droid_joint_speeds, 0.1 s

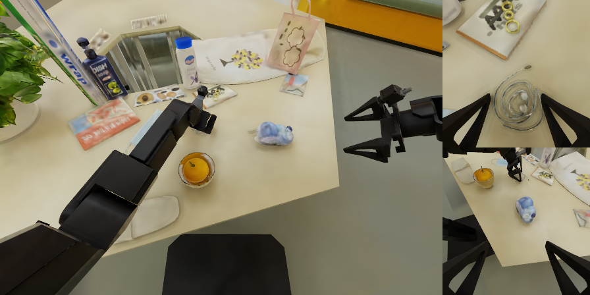R joints -30 70 44 -95 -58 50 27, 475 -296 182, 25 67 -70, 94 -34 0, 99. L joints 27 -10 -30 70 21 -2 -59, 646 100 14, 47 -22 -86, -42 -91 0, 87. Torso joints 52. Base. Camera 219 23 549, 50 0 -86, 0 -100 0

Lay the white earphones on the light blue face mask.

[0.00, 0.00, 0.00, 0.00, 0.00, 0.00, 0.00, 0.00, 0.00, -0.01, 0.00, 0.01, 0.00, 0.00, -0.03, 0.23, 0.000, 0.000, 0.000, 0.00]
